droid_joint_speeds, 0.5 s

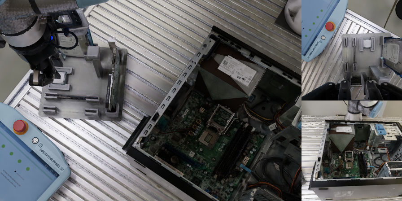R joints 41 -60 66 -93 -89 -165, 556 -430 227, -2 4 -100, -91 -42 0, 23. Camera 710 -107 951, -26 -16 -95, -51 86 0

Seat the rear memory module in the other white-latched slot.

[-0.01, 0.01, -0.01, 0.01, 0.01, -0.05, 0.74]
